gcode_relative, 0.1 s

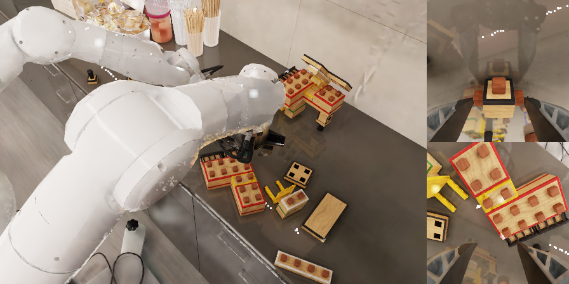R 545 -139 132, 21 14 -97, -52 85 1, 44. L 653 70 24, 47 -17 -86, 33 94 0, 53. Camera 133 -458 807, 42 46 -78, 74 -67 0

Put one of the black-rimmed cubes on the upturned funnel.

T1 G91 G1 X-4.0 Y7.3 Z1.4 A3.4 B0.1 C2.6 S54.7
T2 G91 G1 X1.7 Y1.3 Z13.7 A-1.1 B0.2 C0.6 S12.6
